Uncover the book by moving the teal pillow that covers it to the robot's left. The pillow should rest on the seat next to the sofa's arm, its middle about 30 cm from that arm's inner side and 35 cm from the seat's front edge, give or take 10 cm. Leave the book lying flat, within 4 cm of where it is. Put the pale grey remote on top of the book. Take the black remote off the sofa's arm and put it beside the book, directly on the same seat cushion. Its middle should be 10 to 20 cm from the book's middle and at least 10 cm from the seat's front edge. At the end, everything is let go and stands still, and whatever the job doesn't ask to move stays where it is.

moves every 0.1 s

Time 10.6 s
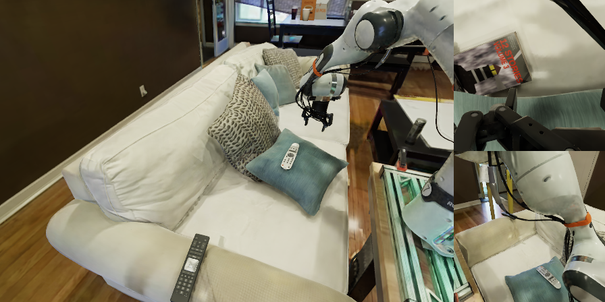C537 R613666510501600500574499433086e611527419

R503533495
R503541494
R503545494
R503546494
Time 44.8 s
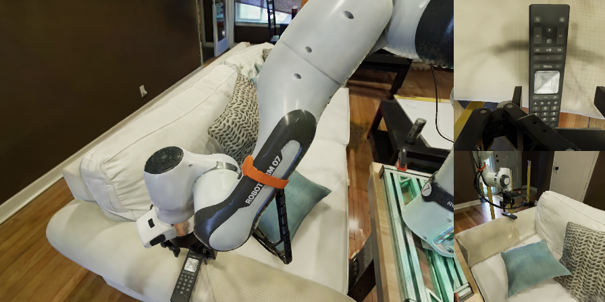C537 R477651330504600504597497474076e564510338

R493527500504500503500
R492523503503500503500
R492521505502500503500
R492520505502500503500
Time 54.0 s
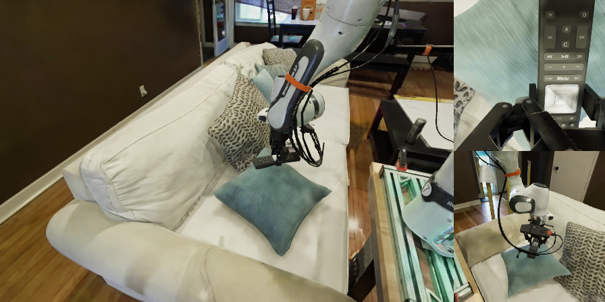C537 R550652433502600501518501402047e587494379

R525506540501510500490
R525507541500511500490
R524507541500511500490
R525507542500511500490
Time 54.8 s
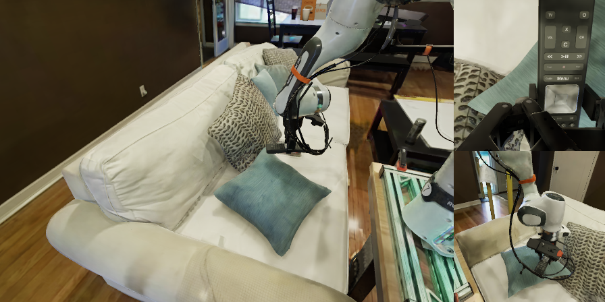C537 R566655456501600502493502400047e592499391

R524508539498511499490
R524511540498513500490
R524514540498514500490
R523516539498514500490
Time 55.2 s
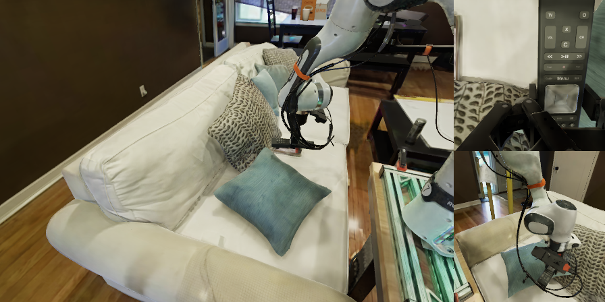C537 R573656465500600501482501402047e594502396

R523521539498514499490
R521525539498514499490
R519527537498513499490
R516533535499509499490
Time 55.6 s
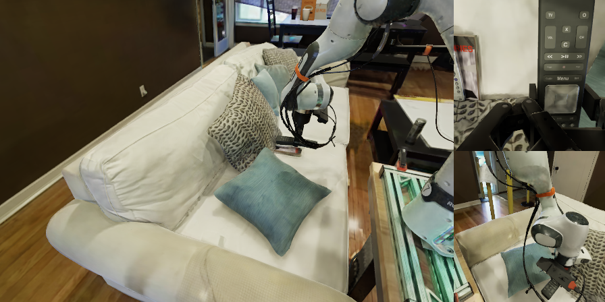C537 R581663477499600501468501405047e596510403

R515538533499506499490
R512540529499503499490
R507546524
R502549520
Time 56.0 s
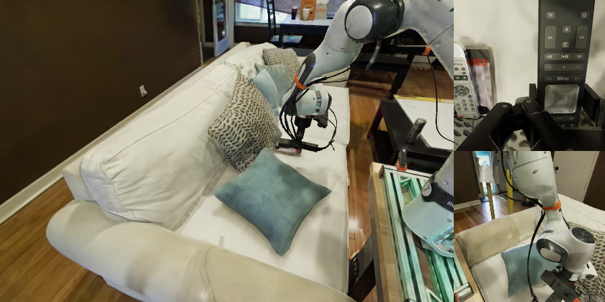C537 R586673484501600501464501407047e596520410

R498550516
R497552515
R496553515
R496552515
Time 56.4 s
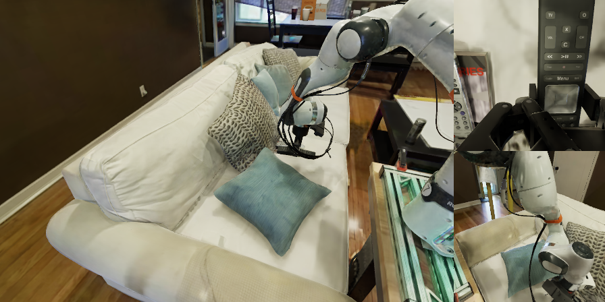C537 R586687486501600499464500407047e597533414

R497548514
R497543513
R497534512
R497528511
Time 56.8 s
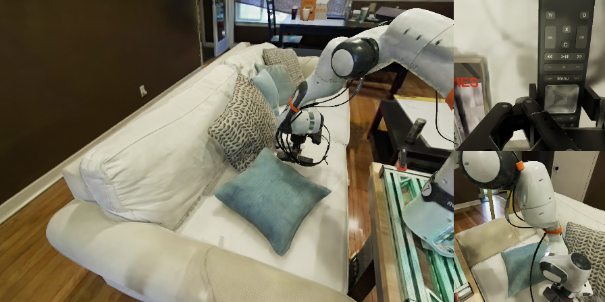C537 R586698488501600499464500407047e597544416

R496523509
R496517508
R497516506
R497514505
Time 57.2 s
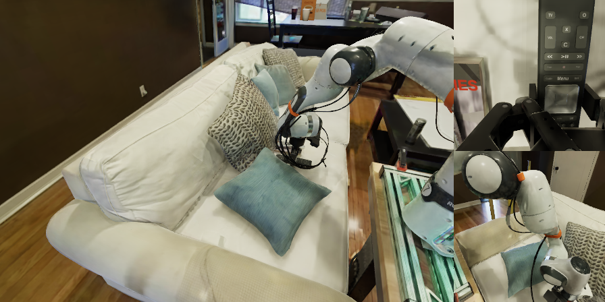C537 R586702490500600500465500406047e597549417

R498514503
R498515502
R498515502
R498515502
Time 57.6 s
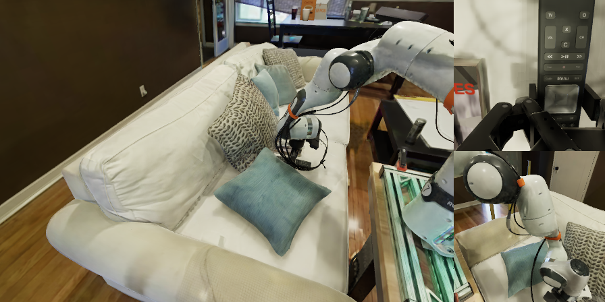C537 R586705490500600500465500406047e598552417

R498512502
R498509502
R498506502
R498505502
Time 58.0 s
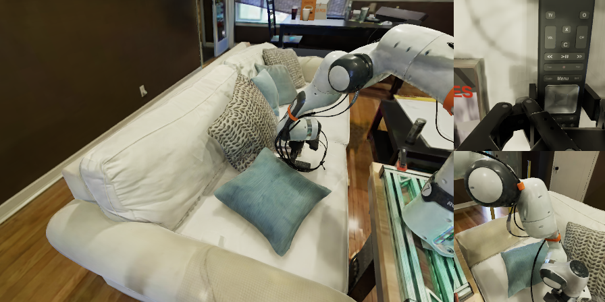C537 R586707490500600500465500406047e598553417

R499504501
R500504500
R500503499
R500503499
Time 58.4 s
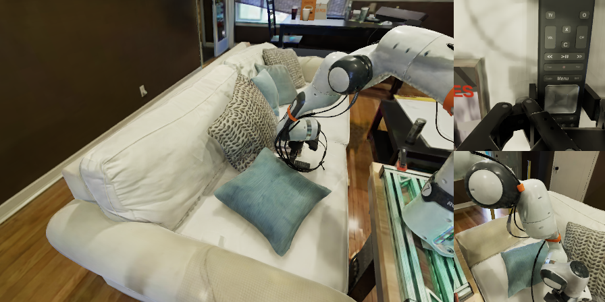C537 R585707491500600500464500407047e598554417

R500502499
R501502499
R501502499
R501502499
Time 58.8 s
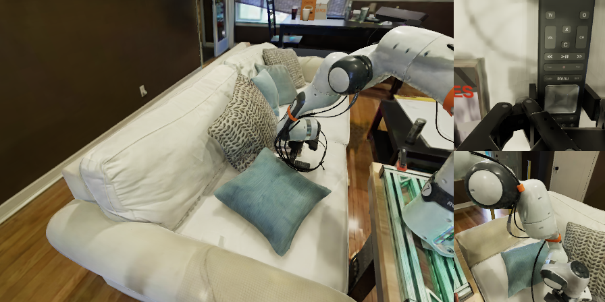C537 R585707491500600500464500407047e598555417

R501502499500500500529
R501502499500500500529
R501501499500500500529
R501500499500500500521
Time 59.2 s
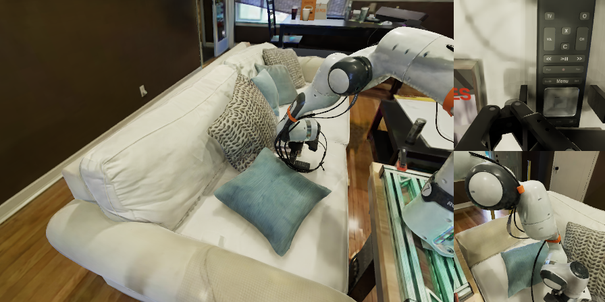C537 R585708490500600500464500407069e598555417

R501498500500500500511
R500497501
R500497501
R500497500
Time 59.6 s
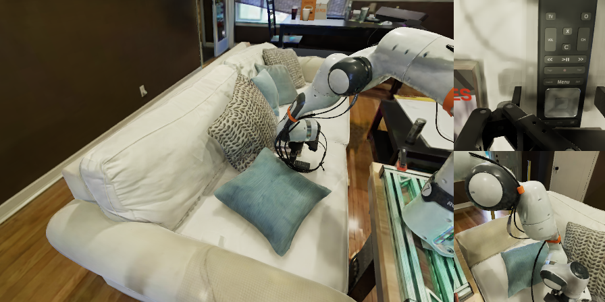C537 R585708490500600500464500407076e598555417

R500497499
R500498499
R500498499
R500498499
R500497499
R501483499
R501469499
R503452497
R505439494
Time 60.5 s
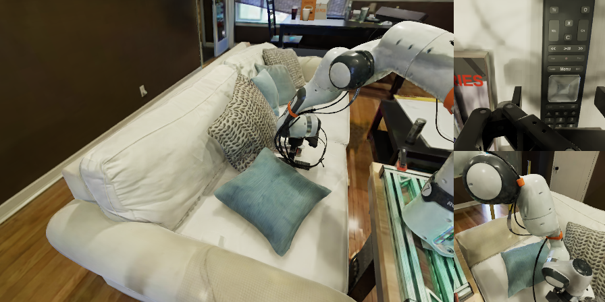C537 R585703492499600501464501407076e598551417

R507429490
R509424487
R511421483497498498500
R513421482497498497500
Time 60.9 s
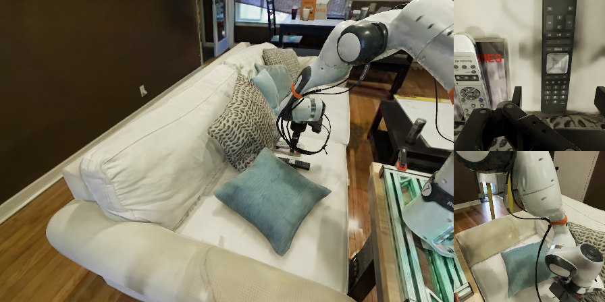C537 R585681494498600502463501407076e599532415

R514423481497498497500
R513426481498498497500
R512434481498499498500
R511441482
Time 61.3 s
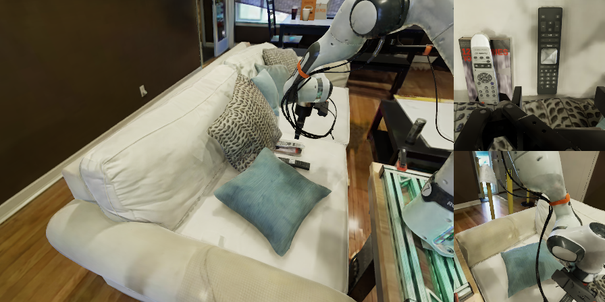C537 R587661493499600501463500407076e600515409

R510461484
R508477486
R506491489
R505497491
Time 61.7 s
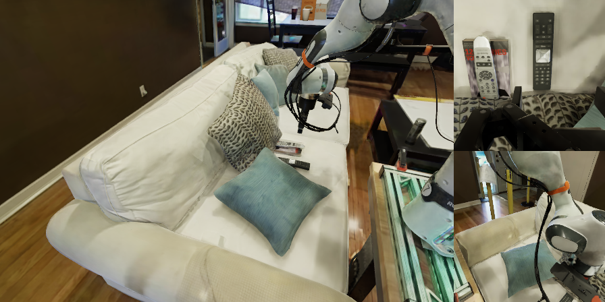C537 R588653490498600500463499407076e601508406

R504499493
R504498496
R502497497
R501497498
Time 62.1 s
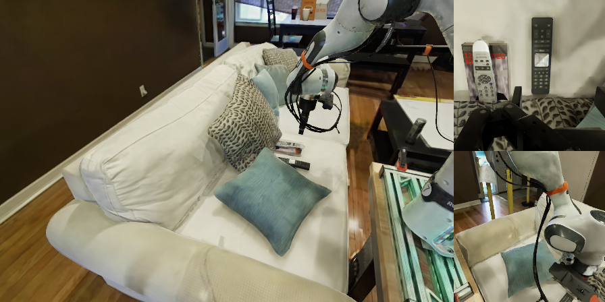C537 R589653489500600500464500407076e600508405

R500497499
R500498499
hold
hold
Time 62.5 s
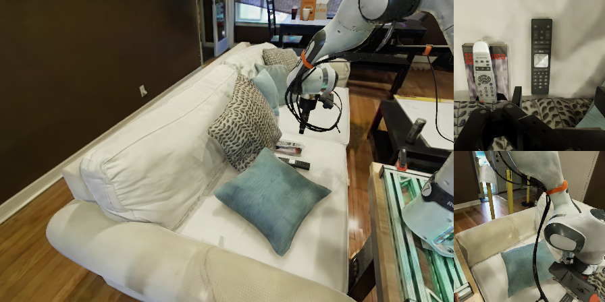C537 R589653489501600499464500407076e600508404

hold
hold
hold
hold
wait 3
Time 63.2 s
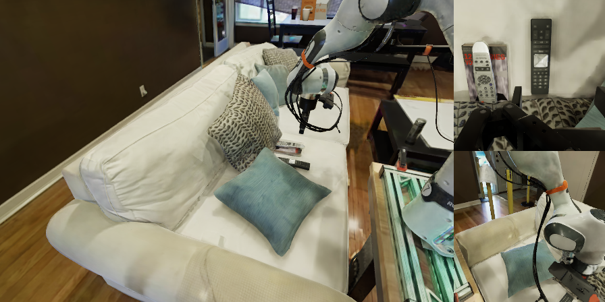C537 R589653489500600499463500407076e600507404

hold
hold
hold
hold
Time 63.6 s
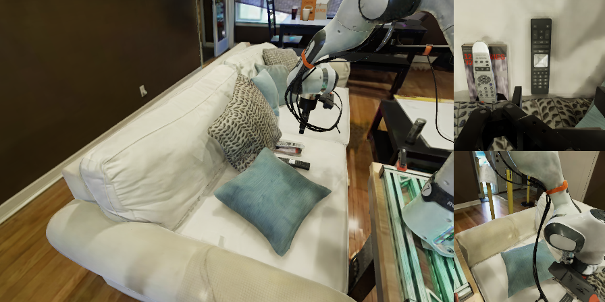C537 R589653489500600499463500407076e600507404

hold
hold
hold
hold
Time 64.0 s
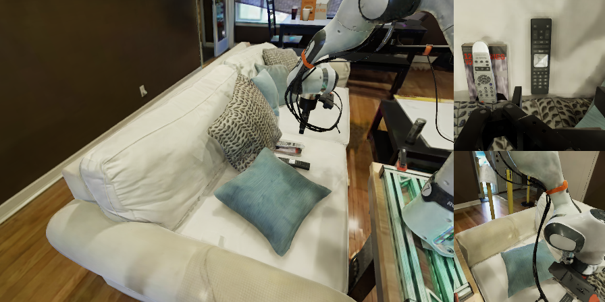C537 R589653489500600499464500407076e600507404

hold
hold
hold
hold
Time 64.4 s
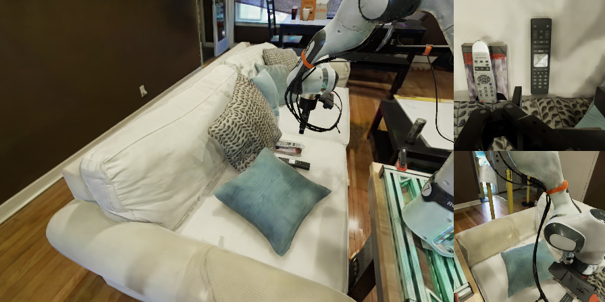C537 R589653489500600499464500407076e600507404

done
